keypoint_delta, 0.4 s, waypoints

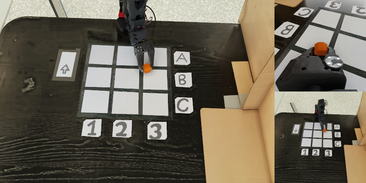R 62 786 581, 30 57 -76, -93 1 -36, 29. Camera 803, 3 85 52, 100 -3 0

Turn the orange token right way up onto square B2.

R499502502514501504488501494
